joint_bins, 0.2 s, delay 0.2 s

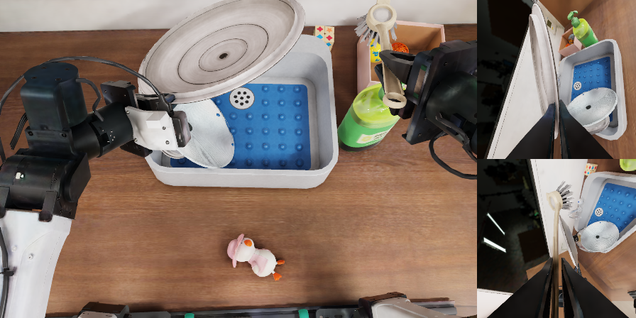R joints 9 80 129 -77 -15 96, 295 -167 506, 80 39 -45, -51 4 -86, 14. L joints -7 71 77 -37 36 76, 337 108 361, 62 -67 -42, -65 -13 -75, 5. Camera 31 16 894, 36 -2 -93, -3 -100 1

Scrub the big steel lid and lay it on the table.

122 137 116 135 96 111 0 129 130 118 144 131 148 0
